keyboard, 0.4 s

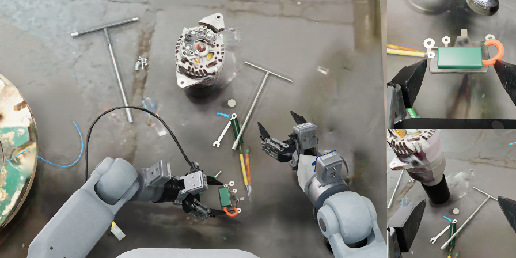R 183 1177 295, -34 54 77, 94 12 32, 80. L 71 1336 135, 81 58 -7, 12 -28 -95, 74. Camera 1456, 0 97 22, 100 0 0

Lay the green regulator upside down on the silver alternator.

R> a7 r26 s4 i2 q9 j6 x1 L> a8 r51 w28 k18 q8 l14 x41
